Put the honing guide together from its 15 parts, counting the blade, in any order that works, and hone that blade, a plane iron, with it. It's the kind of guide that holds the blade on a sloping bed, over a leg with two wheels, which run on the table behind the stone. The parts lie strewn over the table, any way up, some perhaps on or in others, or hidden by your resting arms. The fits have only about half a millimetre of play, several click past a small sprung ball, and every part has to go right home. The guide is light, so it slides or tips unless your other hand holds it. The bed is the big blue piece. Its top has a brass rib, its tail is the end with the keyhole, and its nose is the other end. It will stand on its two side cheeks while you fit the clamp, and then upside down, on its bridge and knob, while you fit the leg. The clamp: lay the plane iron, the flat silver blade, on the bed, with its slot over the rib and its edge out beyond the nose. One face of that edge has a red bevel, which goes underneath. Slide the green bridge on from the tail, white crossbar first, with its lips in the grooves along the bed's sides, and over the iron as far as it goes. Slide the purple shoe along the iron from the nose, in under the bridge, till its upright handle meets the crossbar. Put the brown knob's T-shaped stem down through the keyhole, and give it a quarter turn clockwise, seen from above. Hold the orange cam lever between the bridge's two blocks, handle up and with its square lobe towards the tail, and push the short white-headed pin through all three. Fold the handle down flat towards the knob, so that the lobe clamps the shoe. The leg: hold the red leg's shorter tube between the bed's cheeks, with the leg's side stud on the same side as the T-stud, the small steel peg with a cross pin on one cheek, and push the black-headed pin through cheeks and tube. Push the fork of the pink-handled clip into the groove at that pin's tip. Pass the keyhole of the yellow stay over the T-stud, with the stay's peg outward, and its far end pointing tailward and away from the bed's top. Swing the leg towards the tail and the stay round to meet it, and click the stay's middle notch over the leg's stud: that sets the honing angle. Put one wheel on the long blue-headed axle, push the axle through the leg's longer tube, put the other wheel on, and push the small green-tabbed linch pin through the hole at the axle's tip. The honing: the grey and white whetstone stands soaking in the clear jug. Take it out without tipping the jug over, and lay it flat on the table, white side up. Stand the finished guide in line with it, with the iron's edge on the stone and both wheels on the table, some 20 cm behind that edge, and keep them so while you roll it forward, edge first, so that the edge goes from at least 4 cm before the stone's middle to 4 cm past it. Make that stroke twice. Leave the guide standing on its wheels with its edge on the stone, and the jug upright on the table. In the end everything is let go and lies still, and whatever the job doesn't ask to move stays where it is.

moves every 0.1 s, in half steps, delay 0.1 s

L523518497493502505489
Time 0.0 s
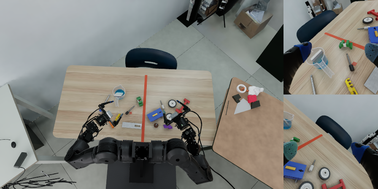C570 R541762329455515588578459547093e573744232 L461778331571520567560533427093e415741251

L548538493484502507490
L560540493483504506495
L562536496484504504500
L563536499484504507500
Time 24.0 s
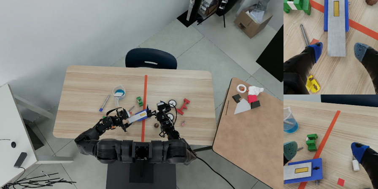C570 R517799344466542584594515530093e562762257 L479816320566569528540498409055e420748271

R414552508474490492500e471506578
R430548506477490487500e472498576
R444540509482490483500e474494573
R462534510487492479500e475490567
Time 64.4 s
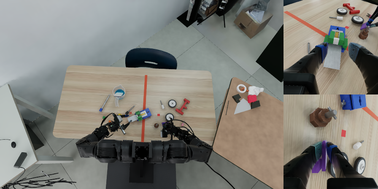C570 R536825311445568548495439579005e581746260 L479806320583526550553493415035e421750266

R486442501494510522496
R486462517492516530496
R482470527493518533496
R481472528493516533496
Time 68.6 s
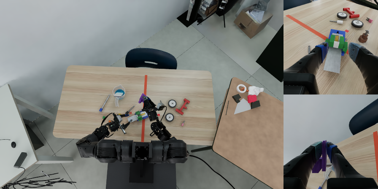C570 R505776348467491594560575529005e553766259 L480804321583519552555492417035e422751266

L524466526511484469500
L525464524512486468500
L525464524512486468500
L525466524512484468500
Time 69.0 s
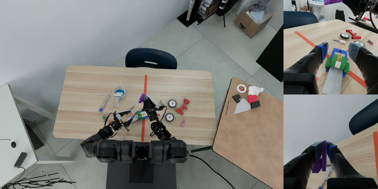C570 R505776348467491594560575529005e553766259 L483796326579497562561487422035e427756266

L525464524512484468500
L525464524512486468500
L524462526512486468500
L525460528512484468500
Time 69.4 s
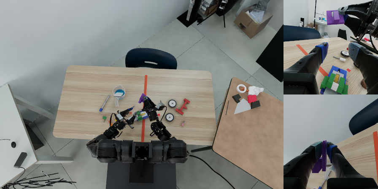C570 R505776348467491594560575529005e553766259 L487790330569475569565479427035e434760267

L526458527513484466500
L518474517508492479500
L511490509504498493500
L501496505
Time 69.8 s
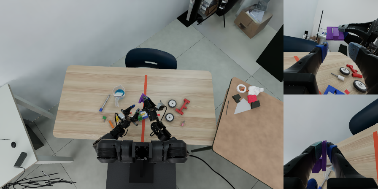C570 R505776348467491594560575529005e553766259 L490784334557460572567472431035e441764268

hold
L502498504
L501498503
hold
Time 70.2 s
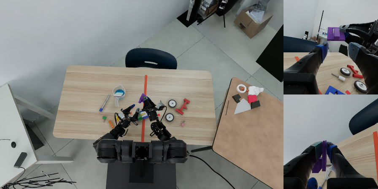C570 R505776348467491594560575529005e553766259 L490784334557460572567472431035e441764269

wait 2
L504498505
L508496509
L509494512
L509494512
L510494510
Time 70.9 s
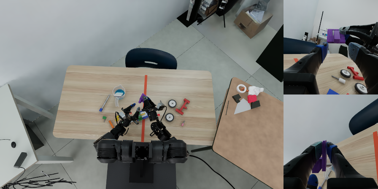C570 R505776348467491594560575529005e553766259 L491783336557459571567473431035e442764270

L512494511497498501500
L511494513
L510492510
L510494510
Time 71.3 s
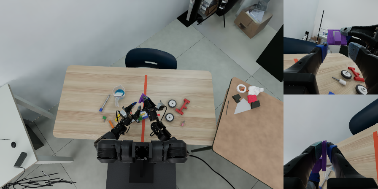C570 R505776348467491594560575529005e553766259 L493782338557461572568472432035e442764270

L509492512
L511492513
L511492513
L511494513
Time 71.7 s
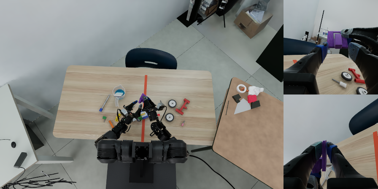C570 R505776348467491594560575529005e553766259 L495781340557461572568472432035e443764271

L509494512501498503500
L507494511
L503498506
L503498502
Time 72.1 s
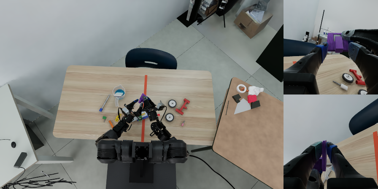C570 R505776348467491594560575529005e553766259 L496780342557461573569473432035e444764272

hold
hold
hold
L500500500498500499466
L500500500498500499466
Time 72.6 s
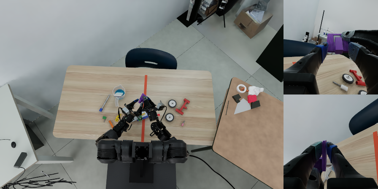C570 R505776348467491594560575529005e553766259 L497780342557461573569473432027e444764273

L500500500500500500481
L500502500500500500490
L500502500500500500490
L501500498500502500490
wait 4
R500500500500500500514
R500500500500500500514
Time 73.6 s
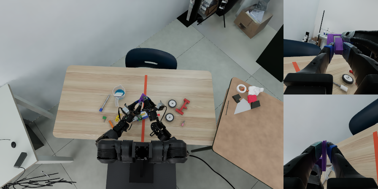C570 R505776348467491594560575529007e553766259 L497780343556461573569473432012e444764273

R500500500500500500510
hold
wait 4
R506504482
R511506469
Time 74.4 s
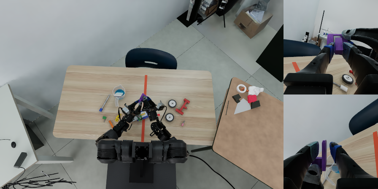C570 R505776348467490594560575529018e553766258 L497780343556461573568473432012e444764273

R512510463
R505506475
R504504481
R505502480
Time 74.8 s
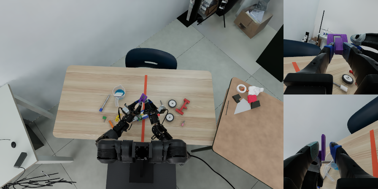C570 R507777343468491594561575528018e555765254 L497780343556461573568473432012e444764273

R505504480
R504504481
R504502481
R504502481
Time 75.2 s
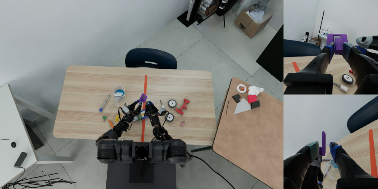C570 R508777340468491594561575528018e557764252 L497780343556461573568473432011e444764273

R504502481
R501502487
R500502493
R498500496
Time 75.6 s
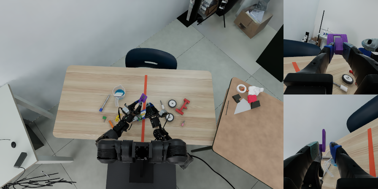C570 R509778338468491594561575528018e558763251 L497780343556461573568473432012e444764273

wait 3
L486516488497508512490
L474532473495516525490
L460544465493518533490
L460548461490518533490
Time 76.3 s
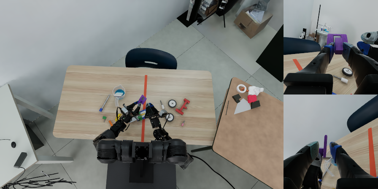C570 R509778337468491594560575528018e558763250 L494783340565468569566479428012e440762272

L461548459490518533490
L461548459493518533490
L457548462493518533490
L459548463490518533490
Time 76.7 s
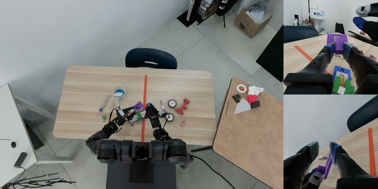C570 R509778337468491594560575528018e558763250 L488791333579487560559489420012e431758271

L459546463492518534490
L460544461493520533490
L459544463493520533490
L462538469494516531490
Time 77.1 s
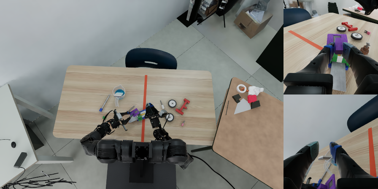C570 R509778337468491594560575528018e558763250 L481801325587509549549496413012e425754270

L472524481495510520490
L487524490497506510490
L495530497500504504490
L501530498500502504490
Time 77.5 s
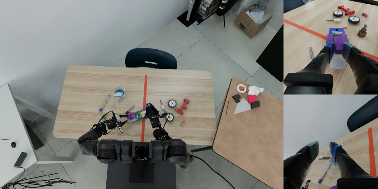C570 R509778337468491594560575528018e558763250 L476807321588522542543500410012e423751270

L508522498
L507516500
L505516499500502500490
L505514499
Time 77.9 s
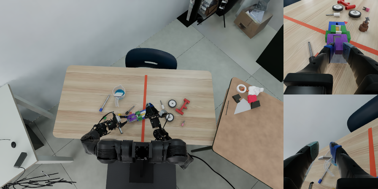C570 R509778337468491594560575528018e558763250 L476812321588524541542500409012e426754272

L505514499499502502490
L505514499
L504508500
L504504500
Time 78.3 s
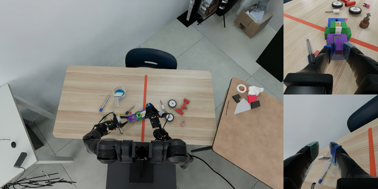C570 R509778337468491594560575528018e558763250 L476814321588526540542500409012e428755273

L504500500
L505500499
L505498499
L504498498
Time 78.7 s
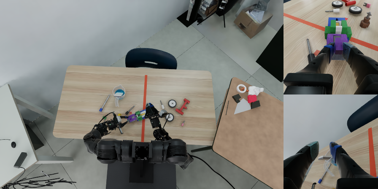C570 R509778337468491594560575528018e558763250 L476815321588525540542500409012e428755273

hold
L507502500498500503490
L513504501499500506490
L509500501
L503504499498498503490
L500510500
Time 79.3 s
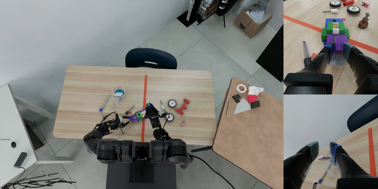C570 R509778337468491594560575528018e558763250 L480815320588527539540500408012e428756273

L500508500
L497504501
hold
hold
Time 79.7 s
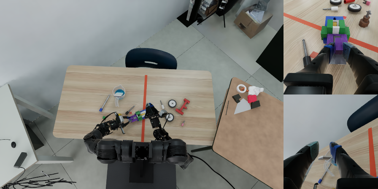C570 R509778337468491594560575528018e558763250 L480816320588529539541500409012e428756273

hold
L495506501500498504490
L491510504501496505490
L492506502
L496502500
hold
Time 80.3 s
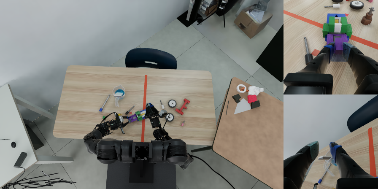C570 R509778337468491594560575528018e558763250 L479817321586531540542501409012e429756273

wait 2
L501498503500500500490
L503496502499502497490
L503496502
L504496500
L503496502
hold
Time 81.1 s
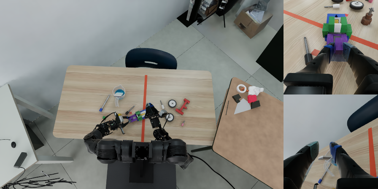C570 R509778337468491594560575528018e558763250 L479817321586530540542501409012e429756273

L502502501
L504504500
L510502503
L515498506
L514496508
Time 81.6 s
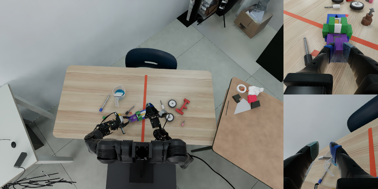C570 R509778337468491594560575528018e558763250 L480817321586530540542500409012e430756273

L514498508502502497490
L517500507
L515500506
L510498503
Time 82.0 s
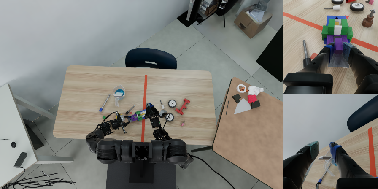C570 R509777337468491594560575528018e558763250 L482818322587529540542501409012e431757274

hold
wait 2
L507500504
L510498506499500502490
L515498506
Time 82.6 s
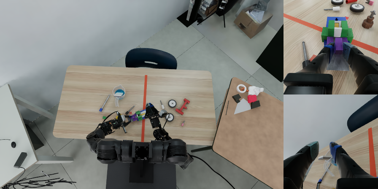C570 R509777337468491594560575528018e558763250 L483818323587529540542501409012e432758275

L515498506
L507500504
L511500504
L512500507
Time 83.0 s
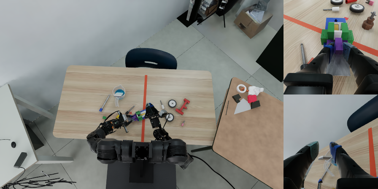C570 R509777337468491594560575528018e558763250 L485818323587529539541500409012e432758275

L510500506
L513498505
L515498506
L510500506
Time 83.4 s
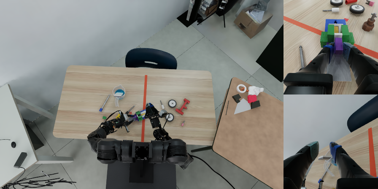C570 R509777337468491594560575528018e558763250 L487818324587529539541500409012e433758276

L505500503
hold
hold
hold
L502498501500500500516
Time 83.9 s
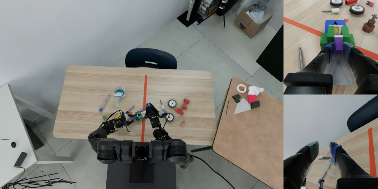C570 R509777337468491594560575528018e558763250 L488818324587529539541500409012e434758276

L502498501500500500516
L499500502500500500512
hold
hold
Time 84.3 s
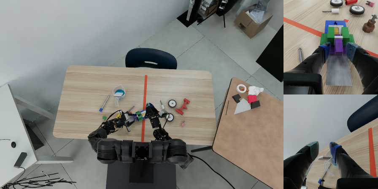C570 R509777337468491594560575528018e558763250 L488818325587529539541500409026e433758276

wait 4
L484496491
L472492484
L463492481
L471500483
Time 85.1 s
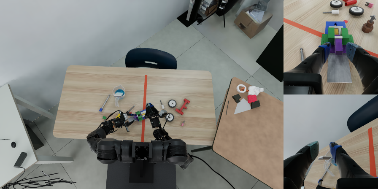C570 R509777337468491594560575528018e558763250 L486816324587529539541501409026e432757275

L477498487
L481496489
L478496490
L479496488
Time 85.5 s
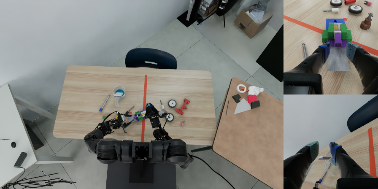C570 R509777337468491594560575528018e558763250 L482815322587529539541501409026e429756274

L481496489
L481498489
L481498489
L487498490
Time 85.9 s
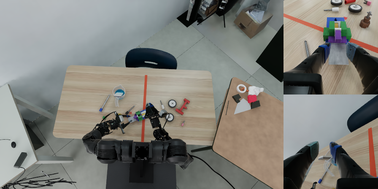C570 R509777337468491594560575528018e558763250 L479815321587529539541501409026e427755273

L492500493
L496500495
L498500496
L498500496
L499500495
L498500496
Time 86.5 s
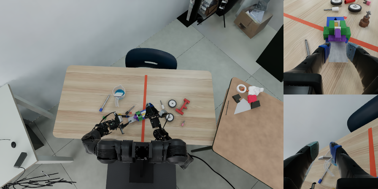C570 R509777337468491594560575528018e558763250 L478814320587529539541501409026e426754272

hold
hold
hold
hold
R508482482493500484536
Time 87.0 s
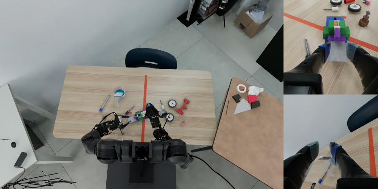C570 R509777337468491594560575528018e559763250 L478814320587530539541501409026e426754272

R517462462488500468536
R522466450488498465522
R523484451488500465500
R523510451486500464500
